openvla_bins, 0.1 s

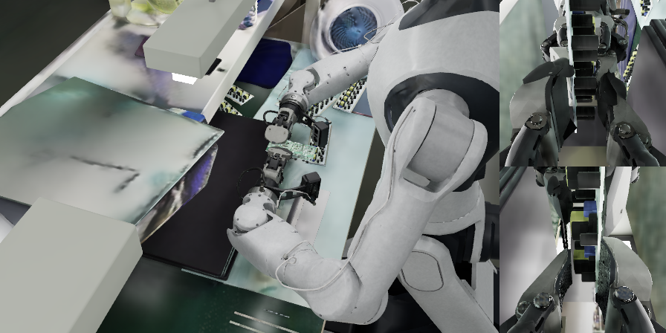R 65 -58 1284, -34 68 -65, -1 -69 -72, 17. L 81 -30 1258, 33 -68 65, 0 69 72, 16. Camera 1044, 0 -70 -72

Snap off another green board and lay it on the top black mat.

128 129 128 123 137 119 0 128 128 128 128 128 128 0
